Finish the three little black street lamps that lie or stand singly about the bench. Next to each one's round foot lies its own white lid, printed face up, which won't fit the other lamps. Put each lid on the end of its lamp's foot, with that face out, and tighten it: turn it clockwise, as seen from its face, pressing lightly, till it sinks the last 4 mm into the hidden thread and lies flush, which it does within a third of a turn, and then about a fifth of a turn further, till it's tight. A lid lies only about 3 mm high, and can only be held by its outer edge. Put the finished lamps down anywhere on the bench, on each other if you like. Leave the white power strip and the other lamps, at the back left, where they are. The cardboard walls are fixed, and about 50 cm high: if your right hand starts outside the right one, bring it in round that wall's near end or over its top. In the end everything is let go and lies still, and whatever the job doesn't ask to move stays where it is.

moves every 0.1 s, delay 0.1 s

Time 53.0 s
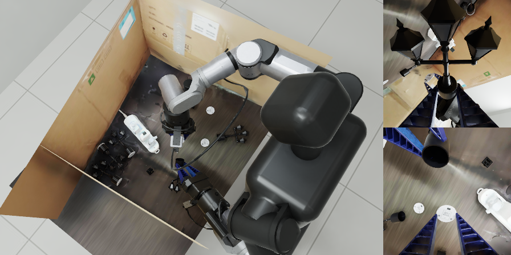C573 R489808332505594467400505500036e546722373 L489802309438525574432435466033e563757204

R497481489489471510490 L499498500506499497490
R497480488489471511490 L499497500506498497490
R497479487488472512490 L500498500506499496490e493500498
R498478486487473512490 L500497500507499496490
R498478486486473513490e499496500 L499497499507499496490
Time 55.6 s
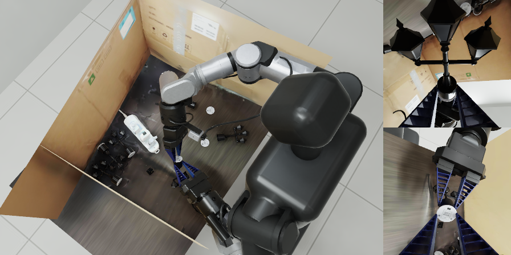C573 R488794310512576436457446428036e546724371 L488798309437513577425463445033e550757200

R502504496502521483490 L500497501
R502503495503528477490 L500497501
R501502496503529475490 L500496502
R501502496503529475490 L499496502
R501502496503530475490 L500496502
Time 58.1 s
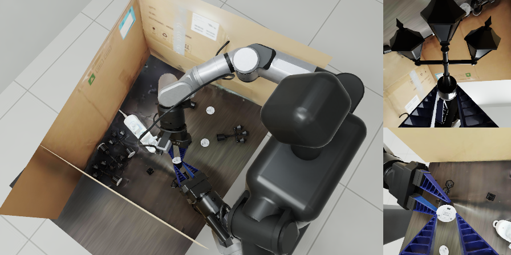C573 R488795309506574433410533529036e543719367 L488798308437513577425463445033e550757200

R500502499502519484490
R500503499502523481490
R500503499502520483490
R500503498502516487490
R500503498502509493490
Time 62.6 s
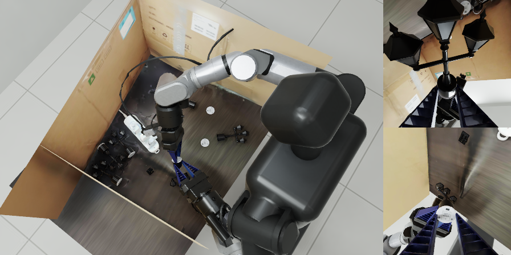C573 R487795310502578438527560576035e541717364 L488797309437512577425463445032e550757200

R501502499
R502502499
R502502498
R502502498
R502502499
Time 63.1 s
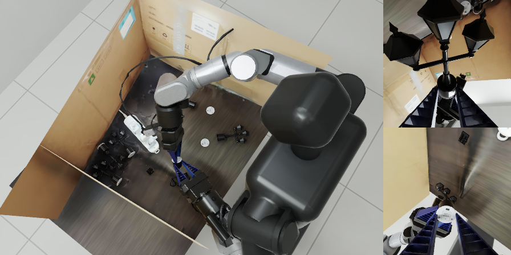C573 R487795310502578438527560576035e541717364 L488797309437512577425463445032e550757200

R502502499
R502502499
R502502499
R502502499500500499520
R502502499500500499520
R501501499500500499513 L501502500
L501503499
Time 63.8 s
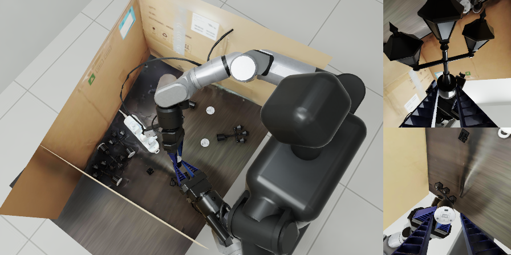C573 R488796309503578438527559576052e541717363 L487797309437512577425463444032e550757200

L501503499
L501503499
L501503499
R499496503 L502509496
R499493506 L503514493498501499490
R498489509 L507518498491505498490
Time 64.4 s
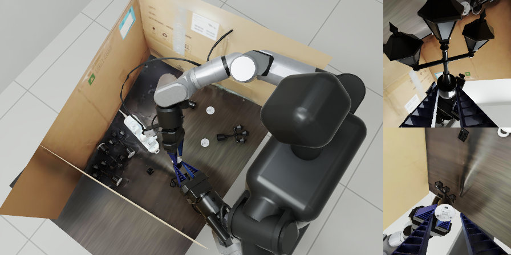C573 R488795310504578438528559576053e541717363 L488799308437512577425463445032e550757200

R498485510 L510519503486508497490
R499487508 L509514506487508496490
R499490506 L508510509488508496490
R500492504 L506506509489508496490
R499492503 L505505507490507495490
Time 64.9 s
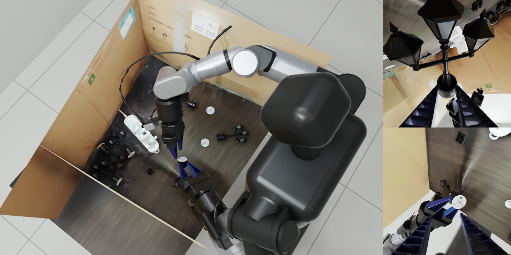C573 R488790314504578438528559576053e542714366 L493807311450534580416458466032e556757201

R500492503 L504504507490506494490
R500492503 L505505507489506494490
R500492503499500501500 L504505507488506492490
R500493503 L504505508488506491490
R500493504499500500500 L502504508488503490490e478519515
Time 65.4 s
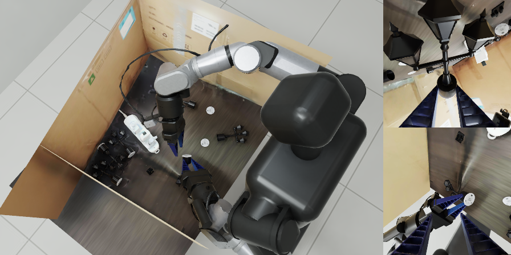C573 R489788316504578437528559575053e543712369 L497811315467557575408465486031e566764215

R500493503 L503507506486501488490e468519513
R500493503499500501500 L503510504485499487490
R501492503 L501513502484496485490
R502493502498499500500 L500520500485493486490e465517524
R502494501 L497527498485491488490e466511519
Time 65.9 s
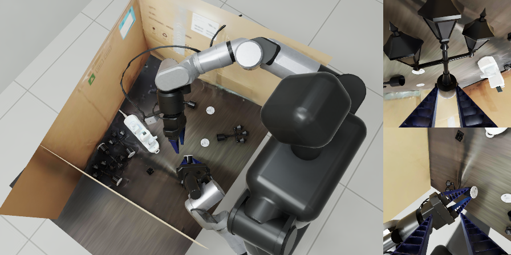C573 R490785318504577436528560575053e544711371 L498818316482582555402486489031e553774226

R502497500 L501533497488494492490
R502497500498500500500 L500531500494496496490
R501498500 L502525499497498497490e488499494
R501499500 L501517500e484497488
L501508499
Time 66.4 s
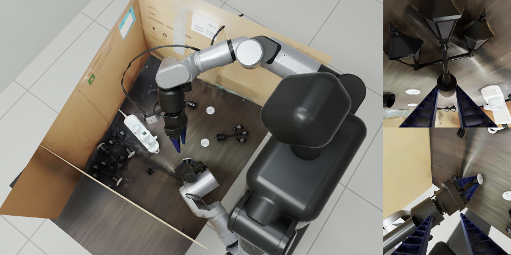C573 R492784318505575434528562573053e545711372 L497832315487590541402494481031e544777230

L503503500
R498498500 L503503499
R498498500 L502503498
L502502498
L502502498
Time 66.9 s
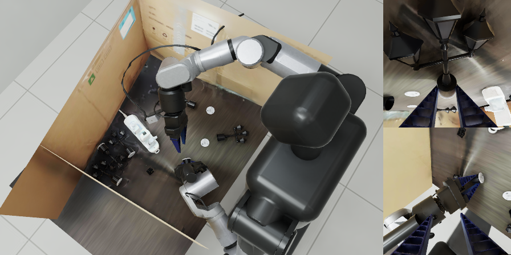C573 R492784318505575434528562573053e545711372 L497832315486590542402494482031e542777229

L502503498
L502503498
L502502498
L502502498
L502503498
L502503498
L502502498
L502502498499500499522
L502503498499500499522
L502502499499500499518
L502501499
hold
